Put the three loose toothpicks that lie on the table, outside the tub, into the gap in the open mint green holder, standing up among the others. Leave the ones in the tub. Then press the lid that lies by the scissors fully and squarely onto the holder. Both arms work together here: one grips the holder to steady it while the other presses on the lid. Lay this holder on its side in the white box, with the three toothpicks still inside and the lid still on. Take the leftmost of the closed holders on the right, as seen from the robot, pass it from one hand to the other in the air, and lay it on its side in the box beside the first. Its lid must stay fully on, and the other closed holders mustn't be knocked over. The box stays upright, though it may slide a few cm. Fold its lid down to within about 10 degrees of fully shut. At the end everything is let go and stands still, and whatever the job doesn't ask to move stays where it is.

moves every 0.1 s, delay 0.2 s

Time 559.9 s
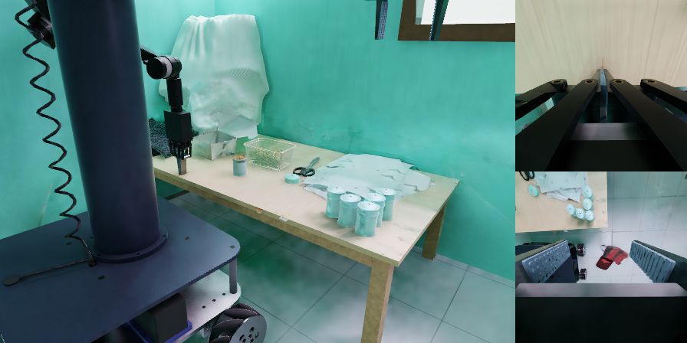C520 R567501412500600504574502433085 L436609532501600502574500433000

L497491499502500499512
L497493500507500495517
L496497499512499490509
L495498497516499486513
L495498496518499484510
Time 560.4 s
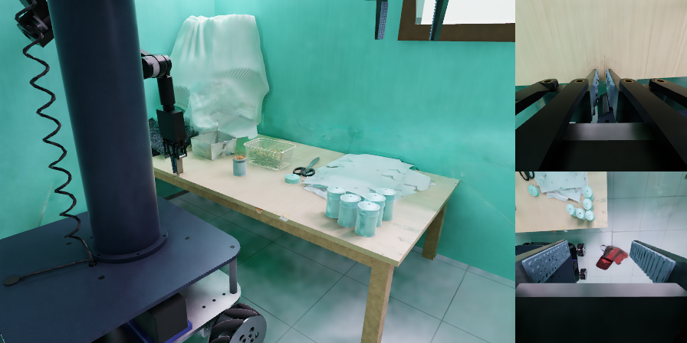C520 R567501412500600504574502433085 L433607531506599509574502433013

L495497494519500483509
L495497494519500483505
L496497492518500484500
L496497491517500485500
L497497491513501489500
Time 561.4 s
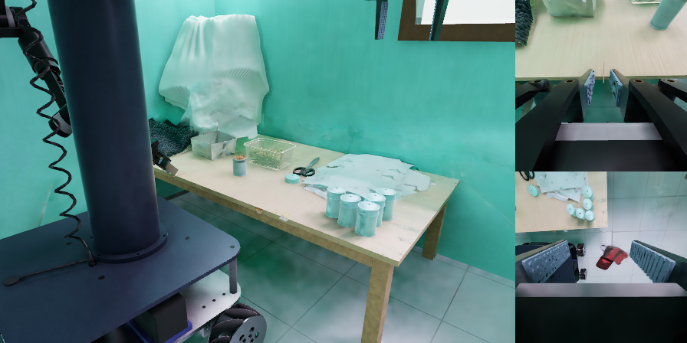C520 R567501412500600504574502433085 L430604526545570555577501436024

hold
L501505500500502500488
L501511500500505500488
L500512500500504500490
L500510500
L500505500
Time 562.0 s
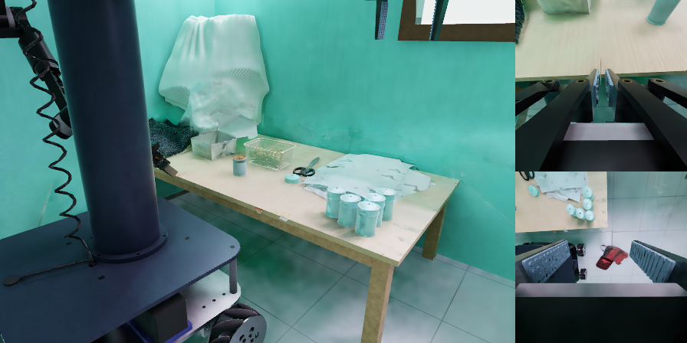C520 R567501412500600504574502433085 L430606526547570553575500433009

hold
L500500500500500500491
L500501500500500500491
L500500500500500500495
hold
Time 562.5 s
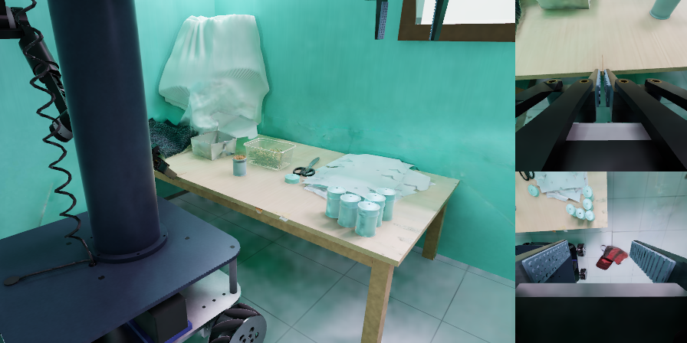C520 R567501412500600504574502433085 L430608526547570553574501433003

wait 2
L501493500
L501485500501501501500
L507483501506508506500
L512484502510515511500
L521484502516524516500
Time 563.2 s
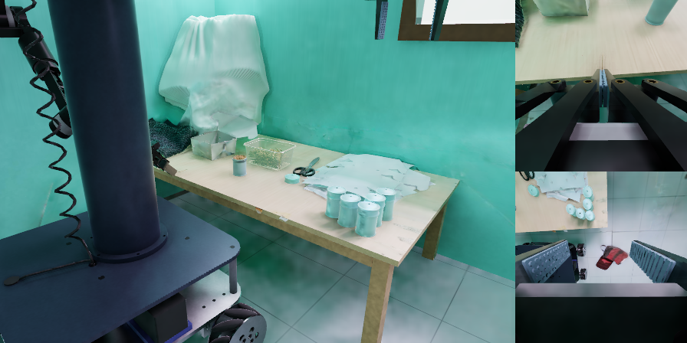C520 R567501412500600504574502433085 L432604526548570553570507429000

L527485503521532521500
L530485503523534523500
L531483502524534524500
L531483502524534524500
L531483502523534523500
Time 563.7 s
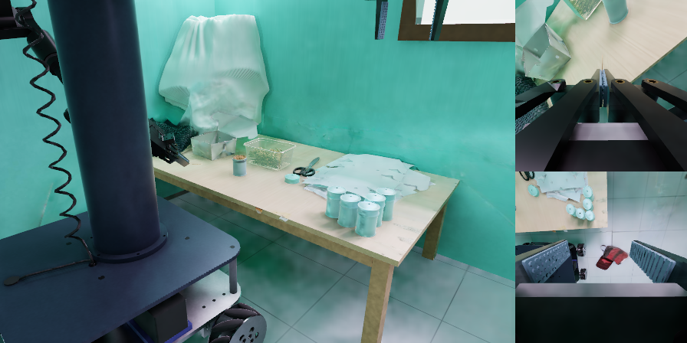C520 R567501412500600504574502433085 L445596527549569552508556418000

L530482502524534523500
L530482502524535523500
L530482502524535523500
L529482502524534523500
L529482502524534523500
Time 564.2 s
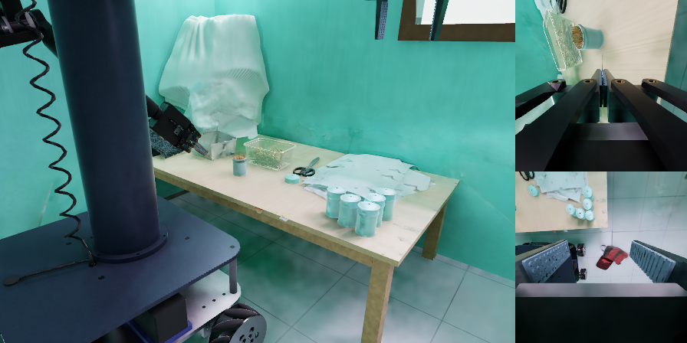C520 R567501412500600504574502433085 L460587529552569551435570470000

L529482502525534522500
L528483502525534522500
L528485501524534523500
L524490502521530520500
L521493502518526517500
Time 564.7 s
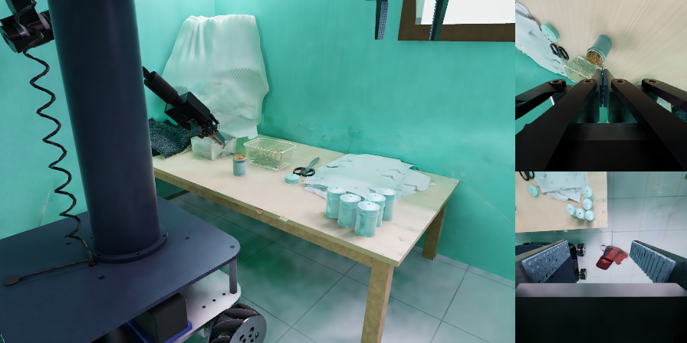C520 R567501412500600504574502433085 L475578530553570549417529548000

L514497502513519512500
L510499501508512508500
L505500500503506504500
L502499500
hold
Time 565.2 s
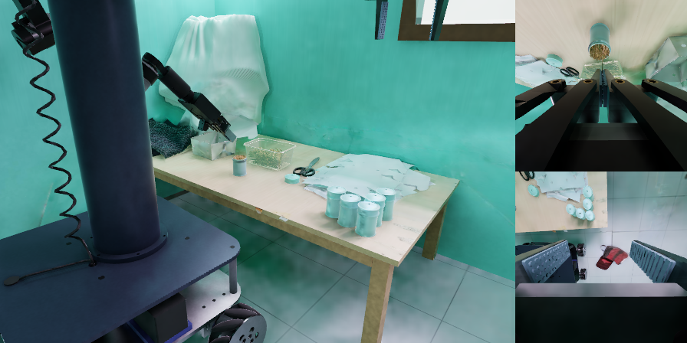C520 R567501412500600504574502433085 L481577531553571547434500575000

hold
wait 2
R498507508500499500500 L501504498
R496513516499497500500 L502508497
R492523528499495501495 L501510498
R489531537499493501495 L500511499
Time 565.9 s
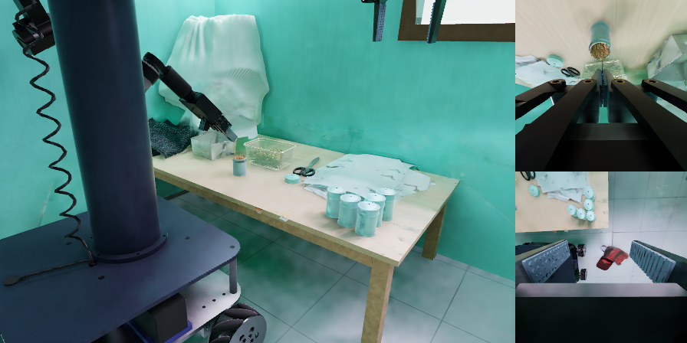C520 R566504415500600504575502434085 L481578531553571547433500575000

R486537543500492500493 L500513500
R484540546501492500500 L500515500
R483541546501492500495 L500517499
R483541547501492500500 L500519499
R482542547502492499493 L500517500
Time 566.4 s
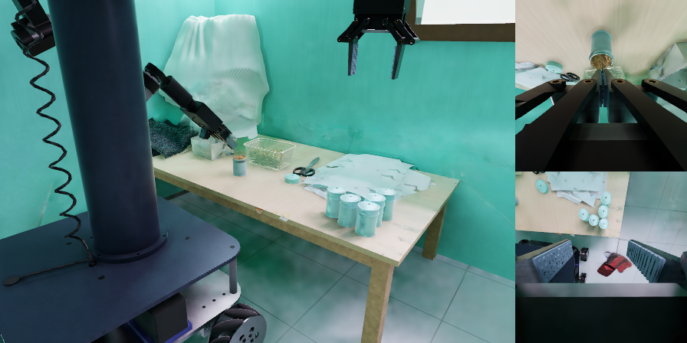C520 R559522437500600504583503444077 L481586531553571547433500575000

R482542547503493499500 L500514500
R482541546504493499495 L500507499500500500514
R482541546504493498500 L500502499500500500510
R481541546505493498500 L499493498500500500508
R480541547505493498500 L496486496
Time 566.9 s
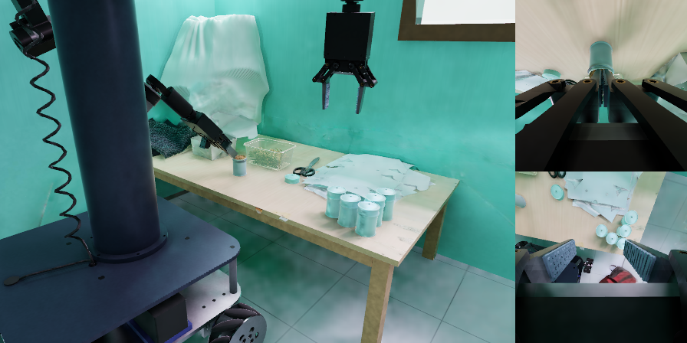C520 R551544462501599511589503455069 L481591531553571547433500575008

R480541546505493497500 L496487497502501498507
R479541546506493497500 L496491499503502496508
R479541546507494497500 L497505503506507491540
R479541546507494497500 L499517506508511486540
R479540545508493496500 L493528505508516488540
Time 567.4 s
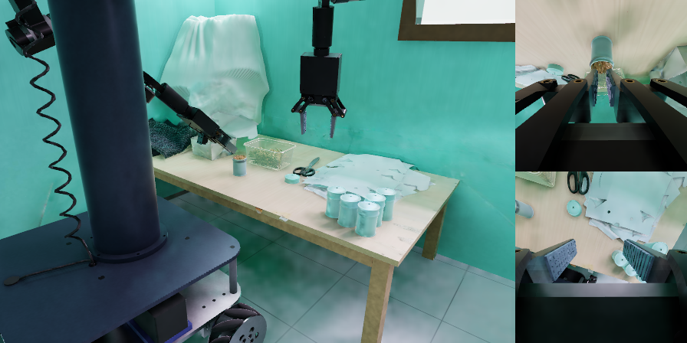C520 R541565487505597522594503466069 L482586529561563547437503578023

R478539544508494496500 L493530501508520490528
R480534537507495497500 L491528502507519493516
R482528532506495497500 L491525501506518496508
R488520523505497498500 L493518501504513498500
R490513515504498499500 L495512502503509500500
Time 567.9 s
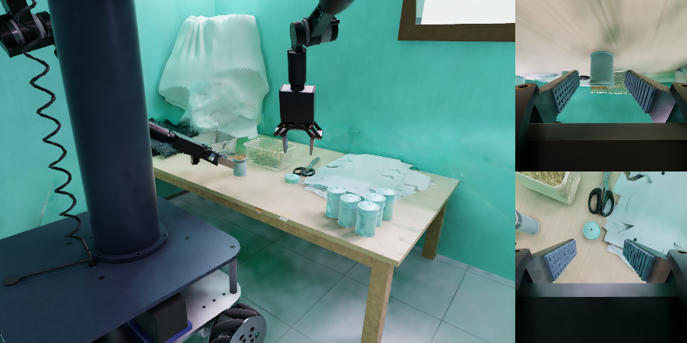C520 R532583507508593535597500476069 L478601531583547531464503593068

R495506507 L498505501501504500500
R498502502
hold
hold
hold
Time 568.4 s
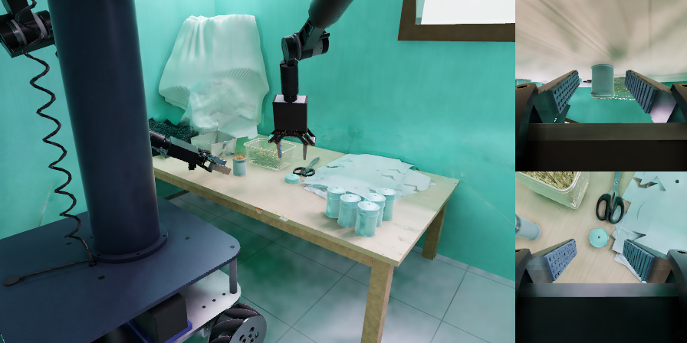C520 R529587511508592539598500478069 L476603531585546526471500596068

hold
R501505506 L506501502
R502511512 L511503504
R501515518 L515503505
R500518521 L516503505
R498519517 L517502504
R498518511 L516501504
R498516506 L514501503
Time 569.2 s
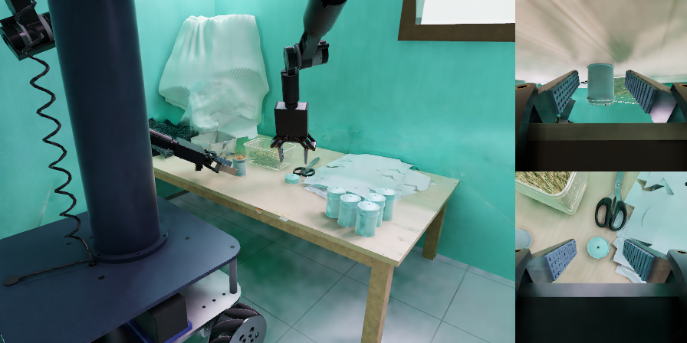C520 R531594519509592539598500478069 L482605534585546526471500596068

R499514502 L512501503
R499508500 L507500501501500500495
R499502500 L503499500500500500495
L501500500500500500495
L500500500500500500490
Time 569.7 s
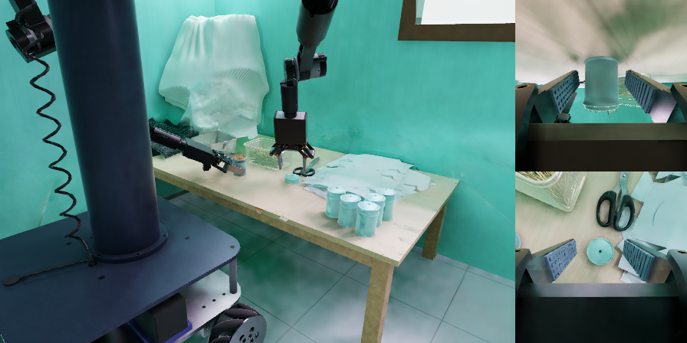C520 R531600521509592539598500478069 L488606535585546526471500596064

L500499499500500500490
L500500500500500500490
L500500500500500500490
L500500500500500500490
L500500500500500500490
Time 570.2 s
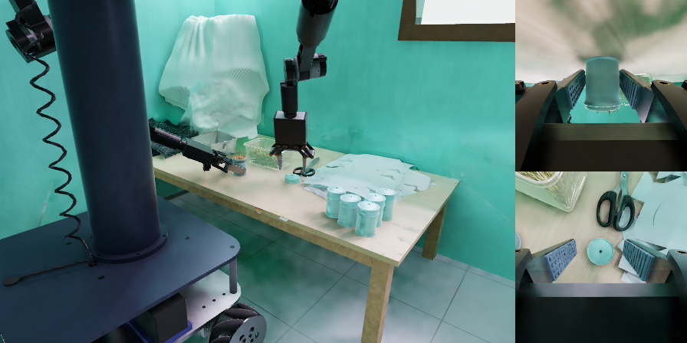C520 R531600521509592539598500478069 L488606535585546526471500596049

L500500500500500500495
L500500500500500500495
L500500500500500500495
L500500500500500500505
hold
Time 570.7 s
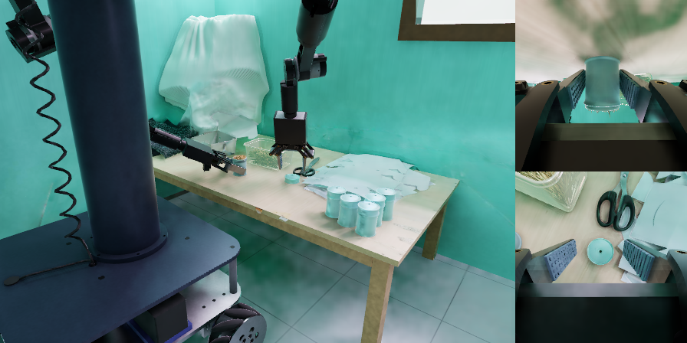C520 R531600521509592539598500478069 L488606535585546526471500596048

hold
R499505499
R499510499
R499513499
R499514500
R499512500
R498510500
R499505500500500500495
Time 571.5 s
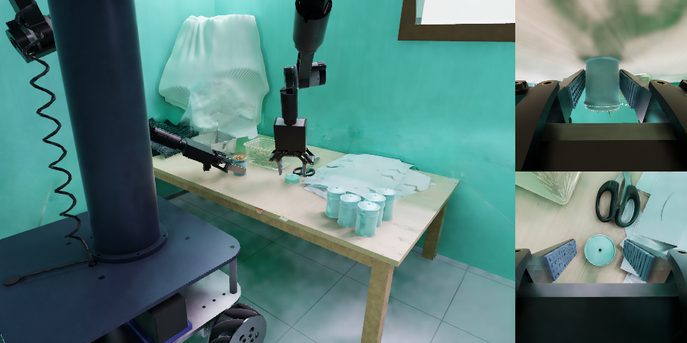C520 R531605521509592539598500478069 L488606535585546526471500596048

R499502500500500500495
R500500500500500500490
R500500500500500500490
R500500500500500500490
R500500500500500500490
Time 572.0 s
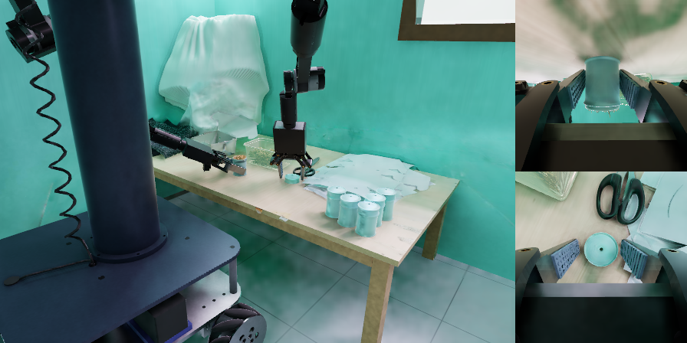C520 R530607521509592539598500478057 L488606535585546526471500596048

R500500500500500500490
R500500500500500500490
R500500500500500500490
R500500500500500500495
R500500500500500500495
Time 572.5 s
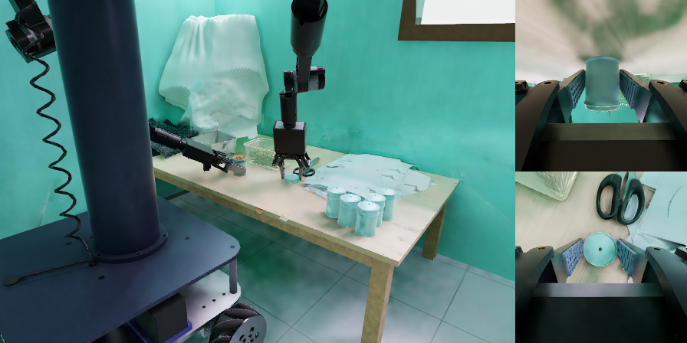C520 R530607521509592539598500478049 L488606535585546526471500596048

R500491500500500500495 L501500497
R500482500500500500505 L502500494
R497475501 L502500493
R496471502500498500500 L502500493
R482474508500495500500 L501500496
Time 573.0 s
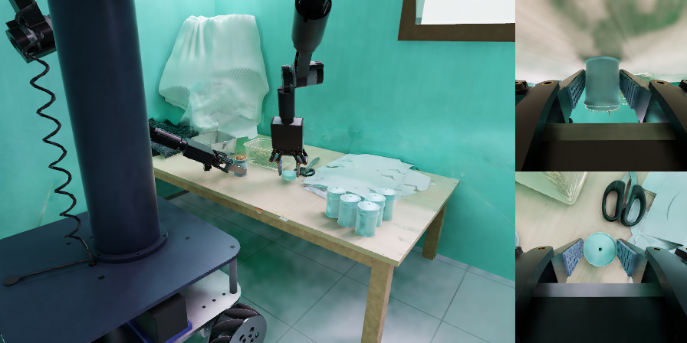C520 R528603521508592539598501478049 L489605534585546526471500596048

R470480512501495500500
R461484514501494500500
R458485515501493500500
R456487515500493500500
R455489514500494500500
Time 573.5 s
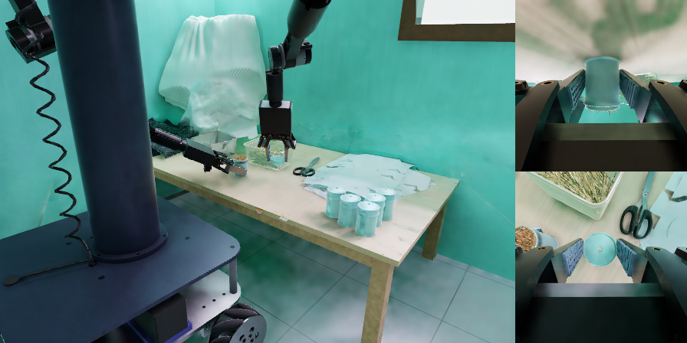C520 R516592525505592540599501486049 L489605533585546526471500596048

R454491514500494500500
R455493513499495500500
R462496510499496500500
R468499507500497500500
R481503503
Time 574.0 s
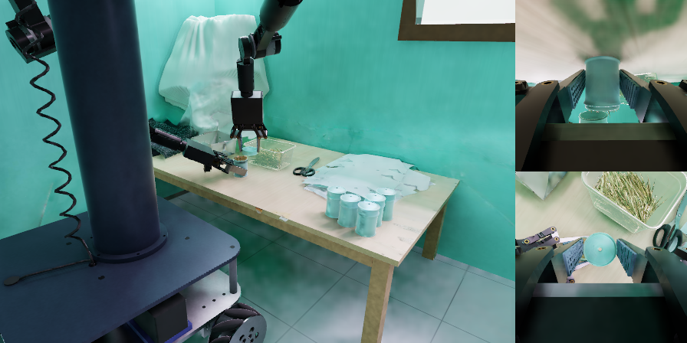C520 R493586532501592540600501497049 L489605533585546526471500596048

R491505501
R497503501
hold
hold
hold
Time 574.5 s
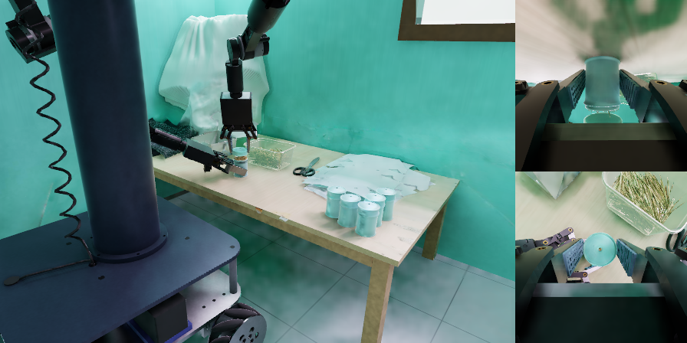C520 R487588533500592540600500498049 L489605533585546526471500596048

hold
R501501500
R502502500
R502502500
R502503500
R501504500
R500505500
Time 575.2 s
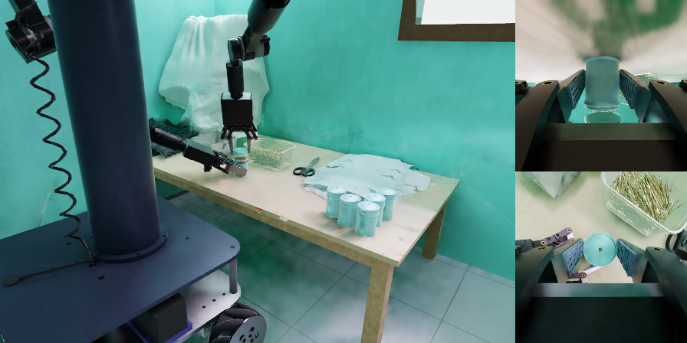C520 R487588533501592540600500499049 L489605533585546526471500596048

R499504500
R499504500
R500503500
R500503500
R500503500
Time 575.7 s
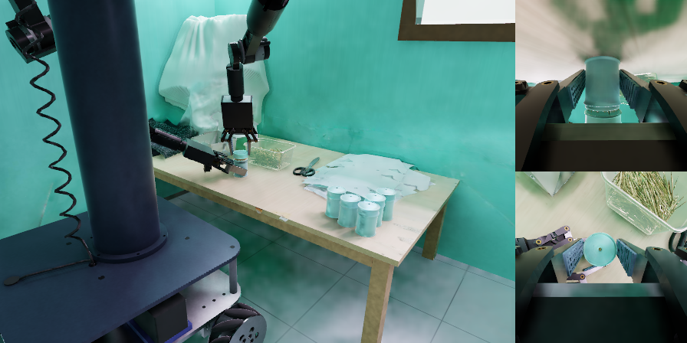C520 R487591533500592540600500498049 L489605533585546526471500596048

R500502500
R500502500
R500503500
R500503500
R500503500
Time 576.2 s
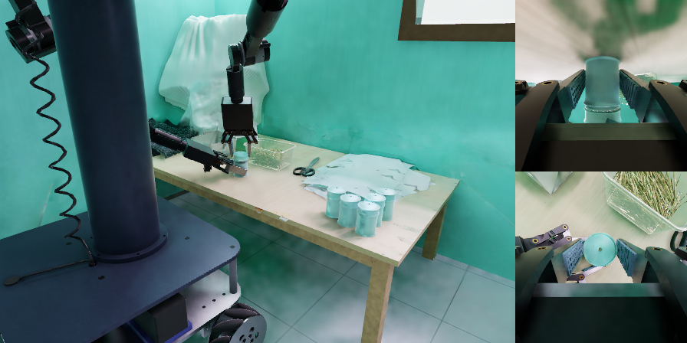C520 R487592533500592540600500499049 L489605533585546526471500596048

R500502500
R500502500
R500502500
R500502500
hold
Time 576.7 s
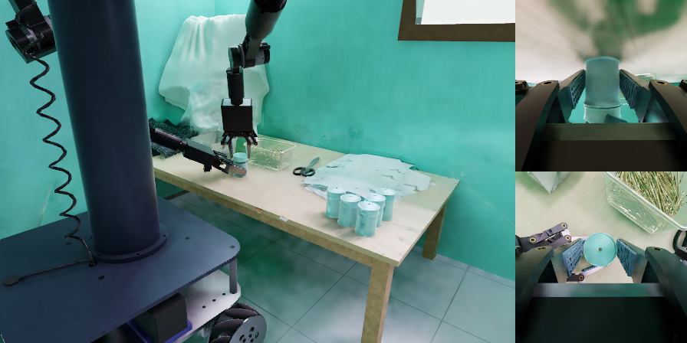C520 R487593533500592540600500498049 L489606533585546526471500596048

R500502500
R500502500
R500502500
R500503500
R499503500
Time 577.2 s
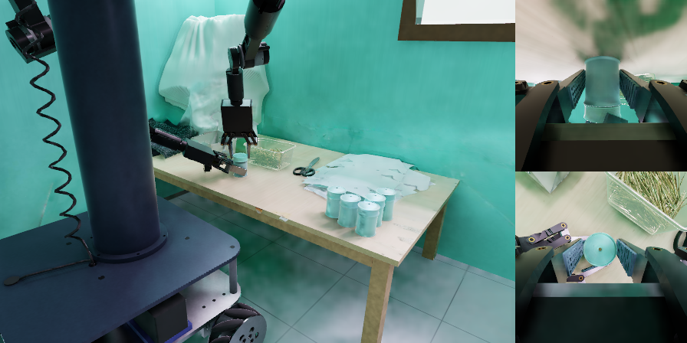C520 R487593534500592540600500499049 L489606533585546526470500596048

R500500500
R500500500
hold
hold
hold
